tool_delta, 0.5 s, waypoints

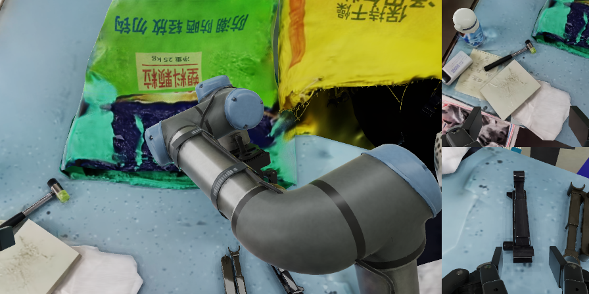R 83 1110 492, 32 68 -66, -90 0 -45, 50. L -368 761 299, -13 86 48, 97 1 25, 87. Camera 1196, 0 85 52, 100 0 0

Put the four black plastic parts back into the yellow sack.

R480498545500500500501
